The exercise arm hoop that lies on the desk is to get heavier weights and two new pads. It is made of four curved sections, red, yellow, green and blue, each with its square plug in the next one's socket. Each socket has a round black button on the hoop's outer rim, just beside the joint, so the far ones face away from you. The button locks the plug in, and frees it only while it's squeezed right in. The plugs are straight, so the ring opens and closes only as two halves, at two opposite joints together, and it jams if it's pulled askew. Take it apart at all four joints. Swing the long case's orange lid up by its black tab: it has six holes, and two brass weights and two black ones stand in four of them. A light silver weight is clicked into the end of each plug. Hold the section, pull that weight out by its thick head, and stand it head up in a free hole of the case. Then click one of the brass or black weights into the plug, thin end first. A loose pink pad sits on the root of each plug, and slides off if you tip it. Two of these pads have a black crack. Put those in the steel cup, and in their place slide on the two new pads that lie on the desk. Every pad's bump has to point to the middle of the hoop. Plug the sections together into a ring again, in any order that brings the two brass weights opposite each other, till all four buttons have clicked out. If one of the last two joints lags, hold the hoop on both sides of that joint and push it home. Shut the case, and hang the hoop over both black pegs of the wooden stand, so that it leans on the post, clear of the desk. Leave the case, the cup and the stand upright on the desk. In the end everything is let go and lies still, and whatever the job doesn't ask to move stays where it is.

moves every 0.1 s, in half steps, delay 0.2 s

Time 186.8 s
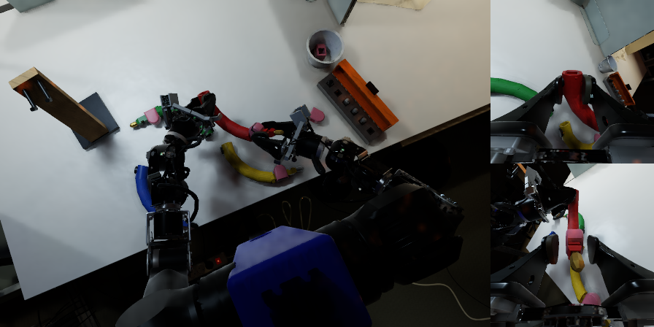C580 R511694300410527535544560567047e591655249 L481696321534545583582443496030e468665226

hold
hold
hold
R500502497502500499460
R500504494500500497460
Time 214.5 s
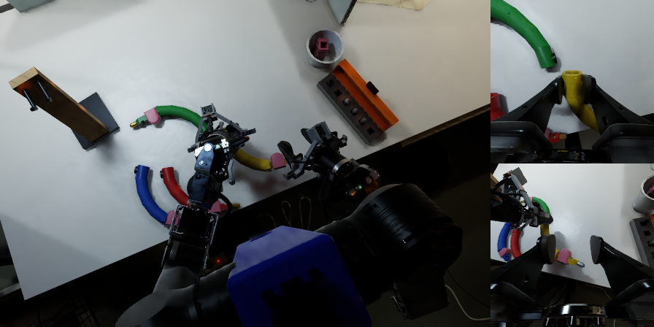C580 R530687295445558560581520555057e580654215 L491712302504591541595484526030e476666228

R476502478502498512500e518492503 L452452558554506470490
R492504488 L463452547548506473490
L481454537536504480490
L492464525521502488490e476492509
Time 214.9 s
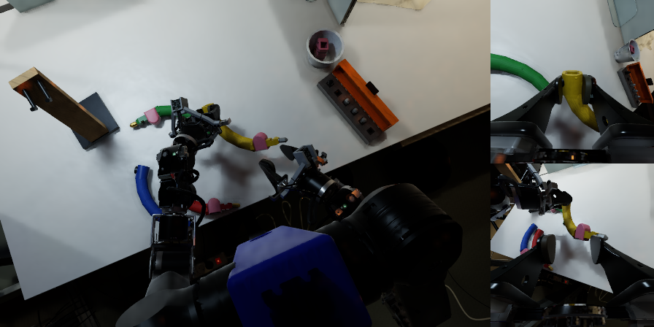C580 R519687285433544560574530561057e579651209 L482702317528559576587451506030e469666225

L498480513510502494490e481494505
Re511500507 L495490507
Re511500507 L495496504
L495496504
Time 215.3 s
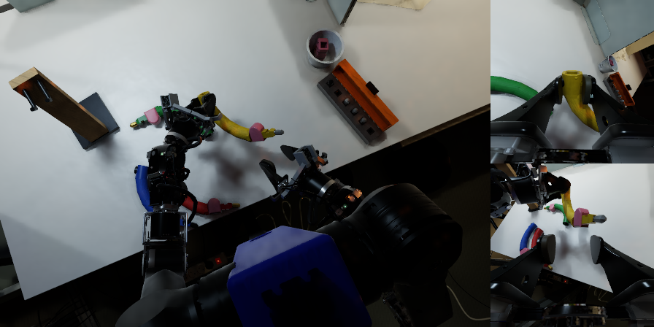C580 R519688285433544560574530561057e580651210 L481696321534545582582443498030e466665226

L497494503
L497492503
L497494503
L498496504
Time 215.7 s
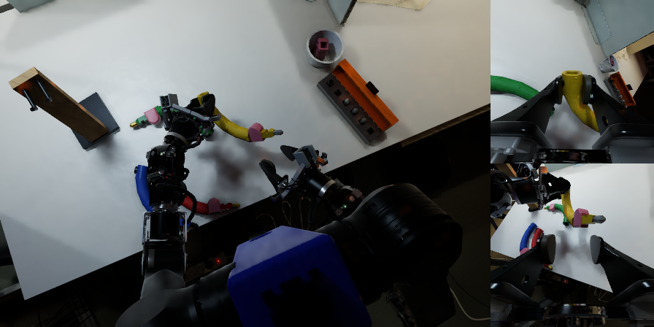C580 R519688284433544559573530561057e581651210 L480697321534546582582443498030e466665226

hold
hold
hold
hold
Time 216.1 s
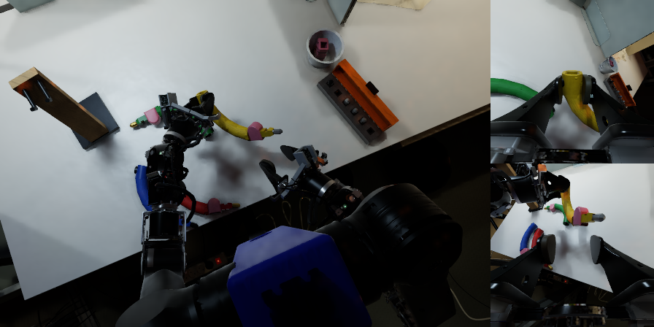C580 R519688284433544559574530561057e581651211 L480696322533545583583444497030e466665226

R522498510497494515472
R542496519493488529472
R559494545494482536485
R556486563492476546500
R533486574496482535500
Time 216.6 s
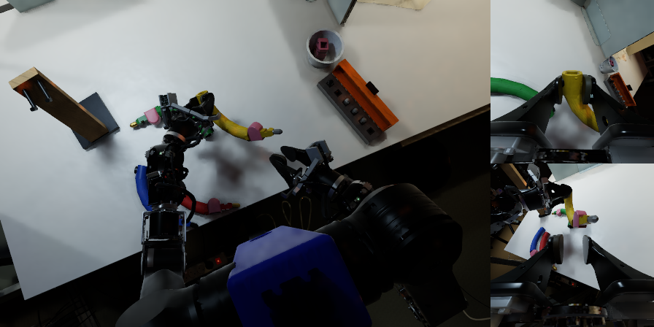C580 R523686286423535554564545563031e587650216 L480696321533545583583444497030e466665226

R512490573498488520500e536502608
R475504545500492513500e512510579
R454524520503492503500
R453528506
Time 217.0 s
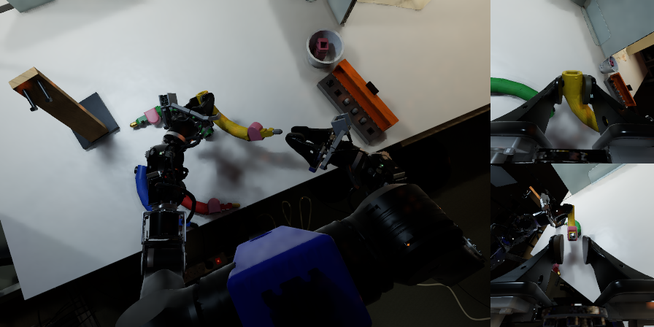C580 R528684298412517545545561565030e595651232 L480696321533545583583444497030e466665226

R460518505
R478508505e496506519
R488500505e507498518
hold
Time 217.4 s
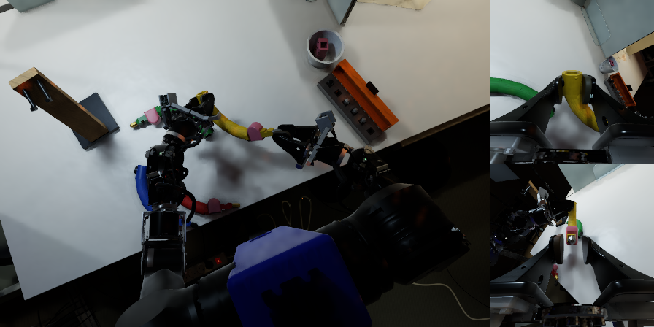C580 R521689299411516542542562566030e592654237 L480696321533545583583444497030e466665226

R498498504
hold
hold
hold
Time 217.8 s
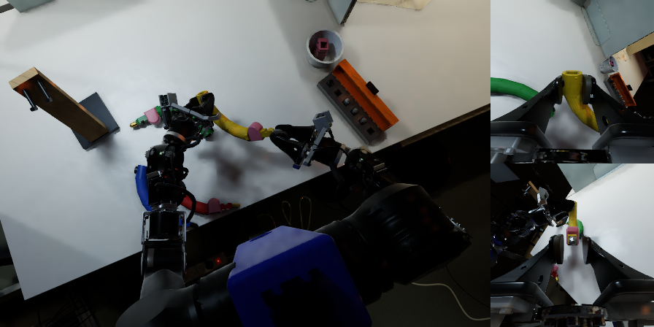C580 R520689299411516542542562567030e592654239 L480696321533545583583444497030e466665226

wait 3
R499500498500500500470
R499498498500500500470
R499498498500500500485
R500500497499500498488e509492508
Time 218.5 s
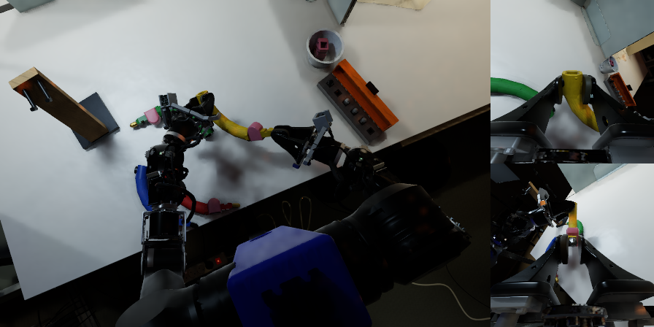C580 R520689299411516542542562567016e592654239 L480696321533545583583444497030e466665226

R502500499495496488488e524482522
R502498499492490478488
R503496500493488477490
R506494500496490483490
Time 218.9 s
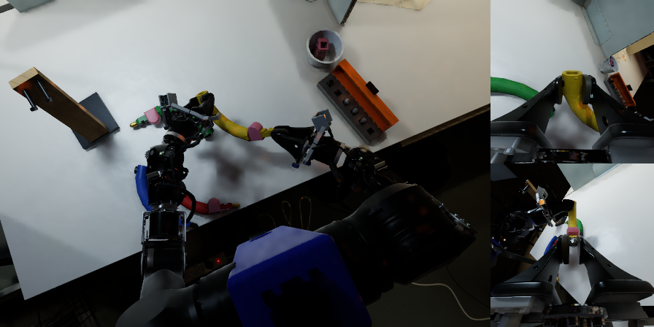C580 R520689299411519542544562566013e594653241 L480696321533545583582444497030e466665226

R513488500498494488490
R521482500499498493490
R531478500
R537476500 L492506496
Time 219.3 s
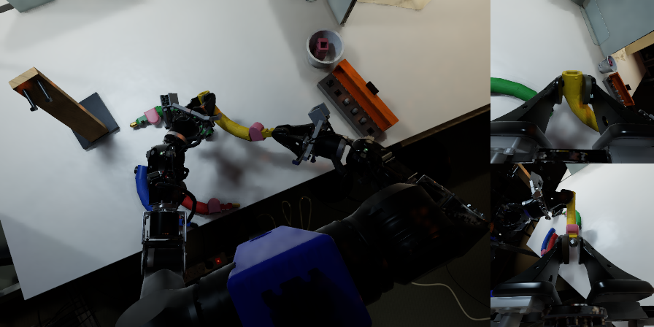C580 R521688298412532534547559566013e599649245 L481696321535544583582443496030e466665227

R538476502501502502490 L483510496497496505490
R538478505e531460508 L471516496495492507490
R524486503e522472510 L474516494494494502490
R509498495 L506500498
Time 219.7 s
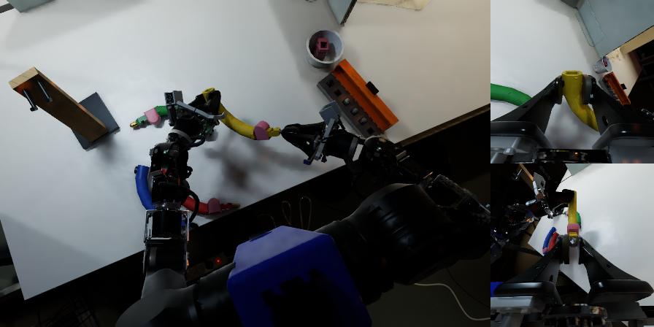C580 R525684298412533534547559566012e603644245 L484694322537542583581442493030e467665227

R500498494 L514494501
R499498496 L511496501
R497498497 L511496501
R497498497 L506496500
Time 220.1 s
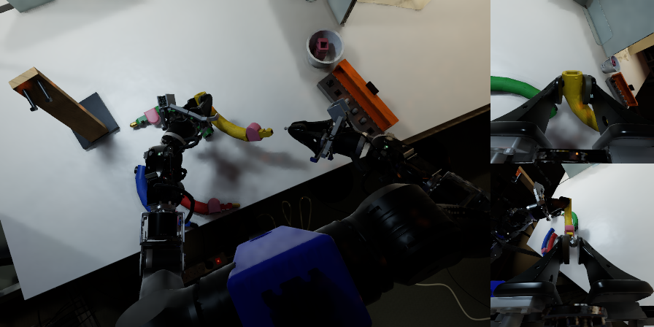C580 R529683299413533536548558566012e605641246 L479697321533546583583444498030e465665226

hold
hold
hold
hold
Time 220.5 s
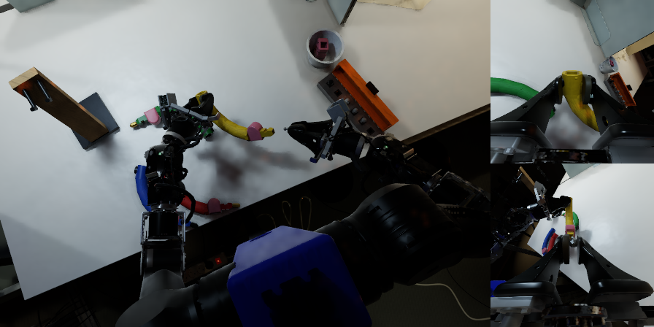C580 R529683299412532536548558566012e605641246 L479696321533545583583444497030e465665226

R521514519497504487490
R542530540494506471490
R571548568491510450490
R590554591490512438490
R596554605491514434490
R596552607491514434490
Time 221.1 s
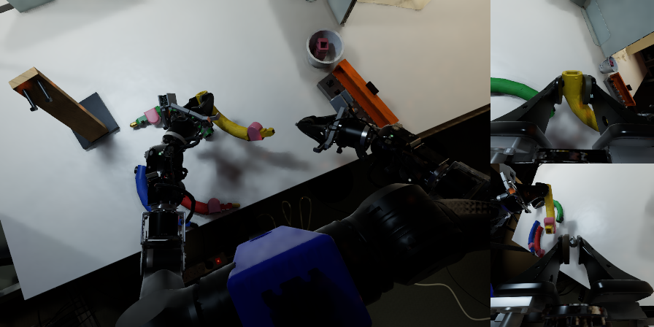C580 R539691306425555536564549559012e607638252 L480696321534545583583444497030e465665226

R591550604491514437490
R586544608492514438490
R565534592495512454490
R539528574497510469490
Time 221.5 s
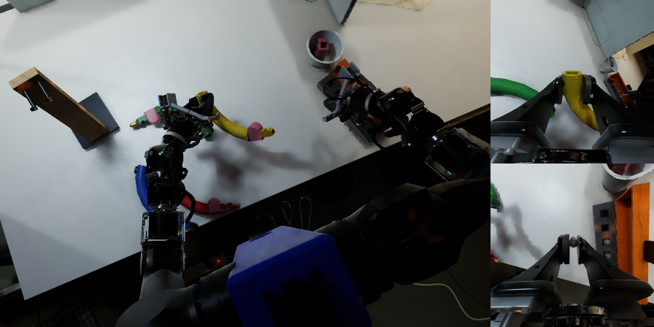C580 R559704323463587533585517549012e604637265 L480696321534545583583444497030e465665226

R515532542500506484490
R497534521
R492524506
R493510501
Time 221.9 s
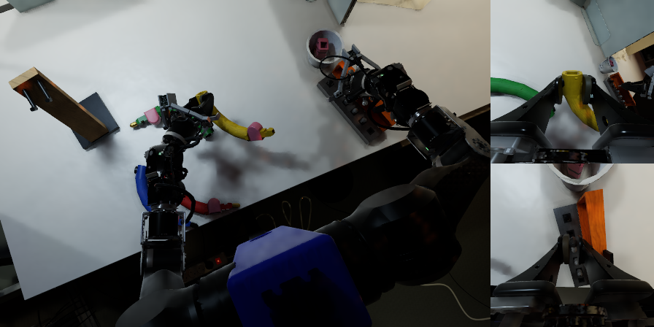C580 R569710334484593533590500544012e597641273 L480696321534545583583444497030e465665226

R495500504
R495498504
R495498504
R495500504
R497500503
hold
